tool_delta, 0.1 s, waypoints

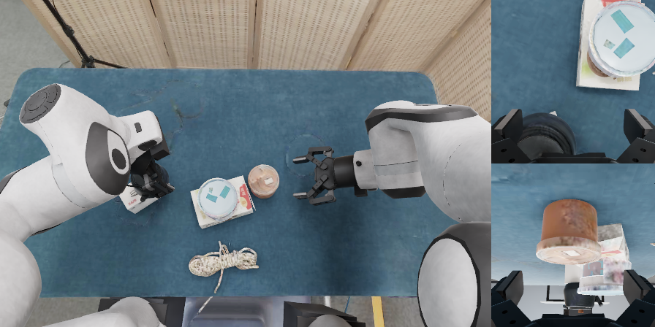R 142 738 236, -82 56 6, -5 3 -100, 85. L -182 669 226, 28 96 2, 38 -10 -92, 85. Camera 850, 1 94 35, 100 -1 0

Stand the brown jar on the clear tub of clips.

R560493529495497500501 L488500494510491465501
